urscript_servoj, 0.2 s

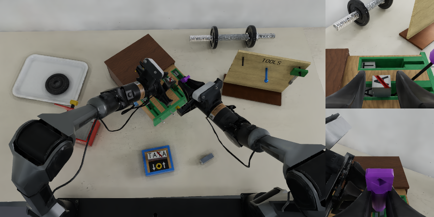R joints 25 90 -29 -17 -50 11, 358 -85 205, 78 60 -18, 60 -80 -1, 16. L joints -33 111 -63 50 -23 -36, 406 -39 142, 53 -70 -48, -80 -60 -2, 36. Camera -1 -4 865, 38 -2 -92, -3 -100 1
servoj([0.4396, 1.5794, -0.5131, -0.3051, -0.8667, 0.1951]) # right
rq_move(217) # right
servoj([-0.5733, 1.9423, -1.0924, 0.8693, -0.3940, -0.6336]) # left
rq_move(168) # left

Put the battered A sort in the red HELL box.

rq_move(255) # right
servoj([-0.5827, 1.9668, -1.1074, 0.8724, -0.3839, -0.6472]) # left
rq_move(169) # left
